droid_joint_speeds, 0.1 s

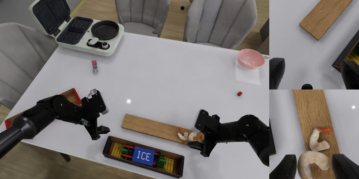R joints 4 99 -66 32 54 -88, 344 -175 78, 11 45 -89, 97 -26 -1, 45. L joints -8 86 -54 -34 46 69, 318 169 120, 29 -41 -86, -83 -56 -1, 69. Camera 105 -3 695, 54 12 -83, 22 -97 0

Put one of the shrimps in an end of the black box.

[0.91, -0.30, 0.01, -0.87, 0.21, 1.23, 0.48, 0.00, 0.00, 0.00, 0.00, 0.00, 0.00, 0.17]
